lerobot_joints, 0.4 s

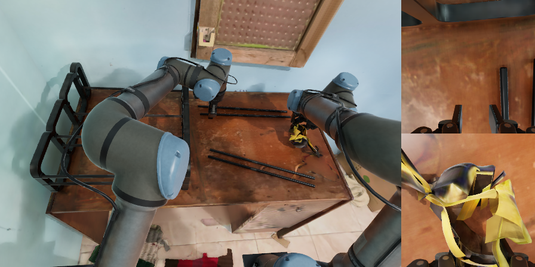R joints -104 -116 -98 -53 96 184, 574 -560 59, 4 11 -99, 30 95 12, 46. L joints -116 -138 -59 -73 89 -111, 646 -161 67, 1 0 -100, 100 -9 1, 33. Camera 4 8 856, 56 -12 -82, -7 -99 10
{"right_j1.pos": -103.9, "right_j2.pos": -116.3, "right_j3.pos": -98.4, "right_j4.pos": -53.3, "right_j5.pos": 95.9, "right_j6.pos": 183.7, "right_grip.pos": 52, "left_j1.pos": -116.1, "left_j2.pos": -137.7, "left_j3.pos": -59.4, "left_j4.pos": -73.0, "left_j5.pos": 88.7, "left_j6.pos": -111.0, "left_grip.pos": 37}

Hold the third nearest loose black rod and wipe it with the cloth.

{"right_j1.pos": -103.9, "right_j2.pos": -116.3, "right_j3.pos": -98.4, "right_j4.pos": -53.3, "right_j5.pos": 95.9, "right_j6.pos": 183.7, "right_grip.pos": 8, "left_j1.pos": -114.5, "left_j2.pos": -144.3, "left_j3.pos": -47.5, "left_j4.pos": -78.8, "left_j5.pos": 88.5, "left_j6.pos": -113.1, "left_grip.pos": 38}
